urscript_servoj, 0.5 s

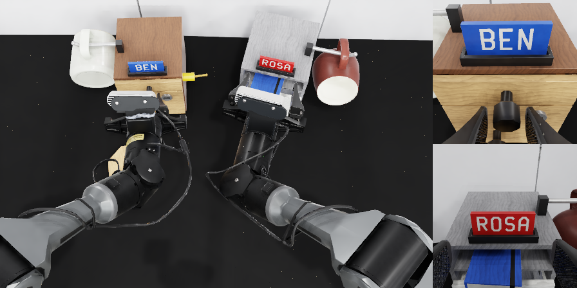R joints 45 112 -65 77 -63 -47, 449 -121 168, 95 -27 -15, -27 -96 0, 80. L joints -40 106 -61 -76 -39 54, 451 108 118, 91 3 -42, 3 -100 -1, 31. Camera 22 -14 884, 40 -1 -92, -2 -100 0
servoj([0.7782, 1.9481, -1.1299, 1.3365, -1.1045, -0.8249]) # right
rq_move(50) # right
servoj([-0.7003, 1.8495, -1.0573, -1.3275, -0.6735, 0.9405]) # left
rq_move(177) # left

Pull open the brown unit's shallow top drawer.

rq_move(52) # right
servoj([-0.7682, 1.7904, -0.9529, -1.3290, -0.7332, 0.8866]) # left
rq_move(255) # left
